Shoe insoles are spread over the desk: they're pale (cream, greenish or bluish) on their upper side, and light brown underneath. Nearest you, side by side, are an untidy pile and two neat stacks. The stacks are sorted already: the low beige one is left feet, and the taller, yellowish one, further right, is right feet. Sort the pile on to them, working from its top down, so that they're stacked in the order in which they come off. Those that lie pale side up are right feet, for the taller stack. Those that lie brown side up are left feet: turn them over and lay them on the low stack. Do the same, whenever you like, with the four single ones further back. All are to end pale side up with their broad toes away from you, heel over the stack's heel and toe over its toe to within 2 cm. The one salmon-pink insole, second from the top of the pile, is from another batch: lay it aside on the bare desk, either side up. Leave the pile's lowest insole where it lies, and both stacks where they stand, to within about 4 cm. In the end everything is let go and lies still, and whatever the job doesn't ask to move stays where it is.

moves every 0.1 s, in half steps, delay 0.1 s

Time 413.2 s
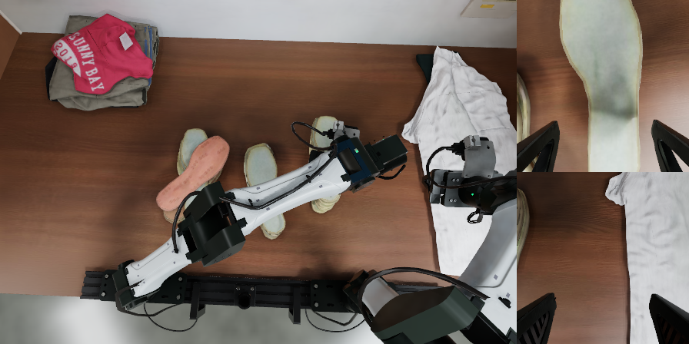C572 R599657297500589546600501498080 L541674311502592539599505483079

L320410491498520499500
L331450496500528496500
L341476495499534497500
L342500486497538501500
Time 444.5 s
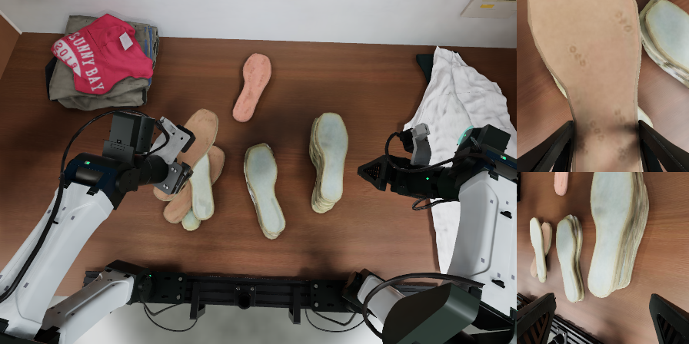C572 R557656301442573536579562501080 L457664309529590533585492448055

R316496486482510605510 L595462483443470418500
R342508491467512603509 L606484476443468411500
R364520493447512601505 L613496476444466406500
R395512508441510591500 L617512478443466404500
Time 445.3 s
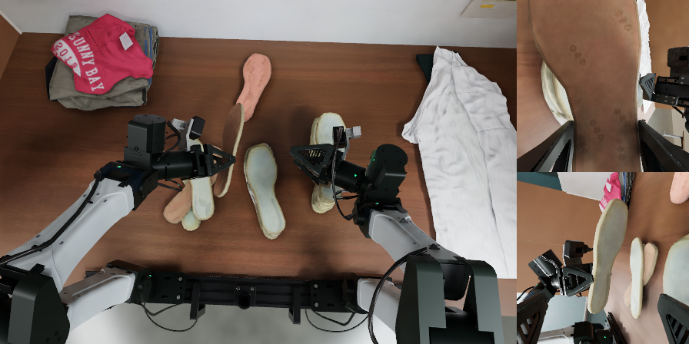C572 R518653312409505542512599513094 L488663314587541529546412486055

R493484507465508528500 L573484512447482430500
R497498505476508515500 L552472515459484442500
R496506502483506508500 L539468518467486452500
R496510500488504504500 L522466517478486464500
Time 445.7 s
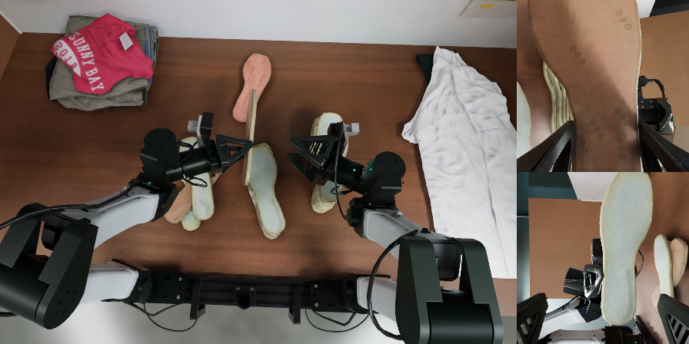C572 R517650314410501543501600501094 L497656318593510535513401496055

R497510498493504503500 L512466518487488472500
R497510498494502501500 L508482510489492484500
R497510498 L508496505488496492500
R497508501 L510506499492500497500
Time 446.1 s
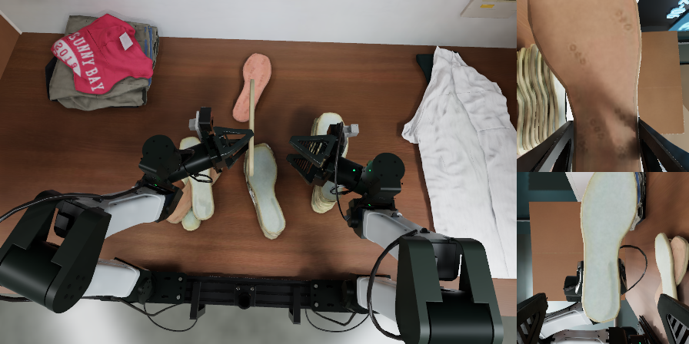C572 R517650313410500544500600500094 L497651320592501540501400499055

R498508499 L511506498
R500506500 L511506498
L511504498
L508500498
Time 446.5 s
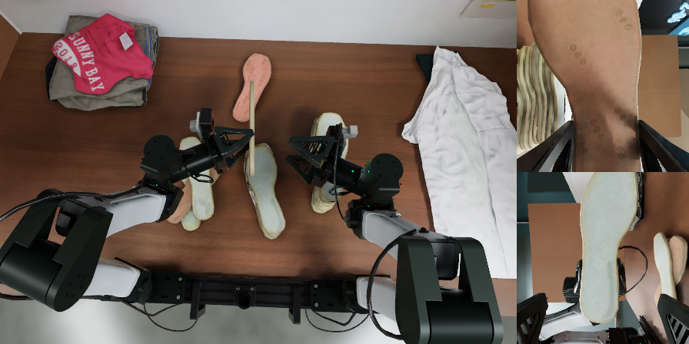C572 R517651313410501544500600498094 L498652320592502540501400502055

L504498500
L502496501
L502496501
L502496501
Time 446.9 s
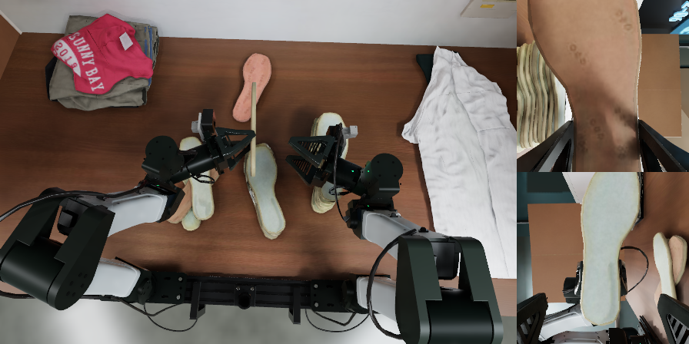C572 R517651313410501544500600498094 L498652320592502539501400502055

L502496501
L501496503
L501496503
hold
L501496503
hold
R490504493497498501500
R479510489497494501500
R454502480498488503500
R436490473500486507500
R428484482497492508500
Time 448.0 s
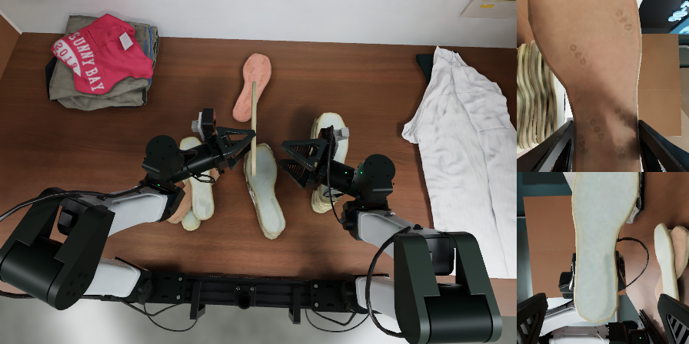C572 R510651310407500537499600498094 L499652320592501539501400502055

R432490494490500505500
R447496511489510502500
R462494525493516503500
R480484535502520504500
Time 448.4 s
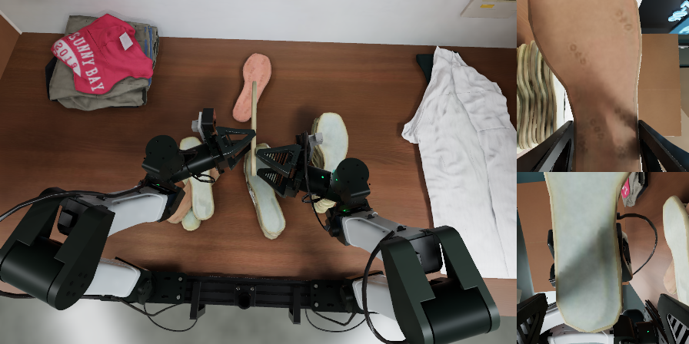C572 R500653307406502534499600491094 L499652320592501539500400502055

R492482538505520503500
R500476533508516503500
R501474527508510503500
R500474522508506503495
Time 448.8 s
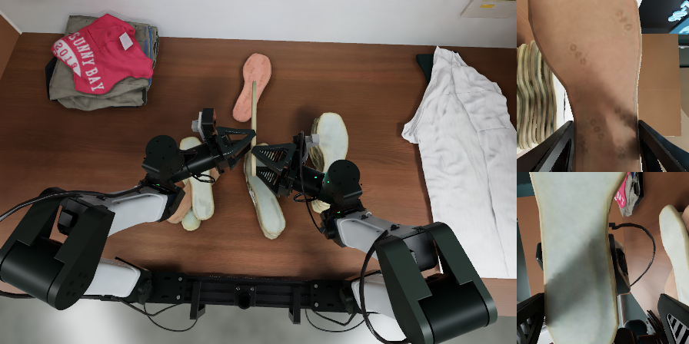C572 R498654309409504540499599489094 L499652320592501539500400502055

R498474518508504503495
R496474517508502503490
R497474515509502504490
R498478511508502503490
